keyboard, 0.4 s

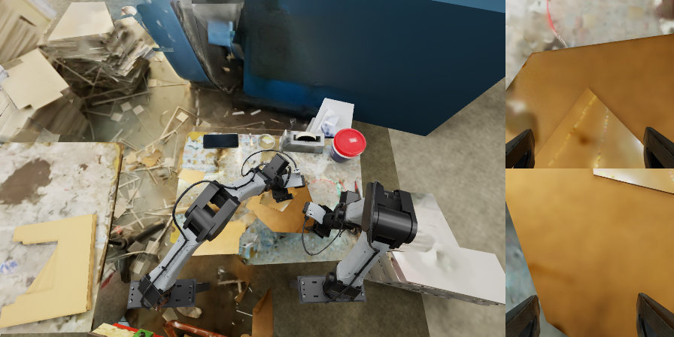R 228 1019 205, -52 84 17, 39 6 92, 63. L 149 992 331, 59 80 7, 13 -1 -99, 74. Camera 1065, 0 92 39, 100 0 0

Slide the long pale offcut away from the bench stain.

R> f12 x1 L> d13 f25 s2 x1
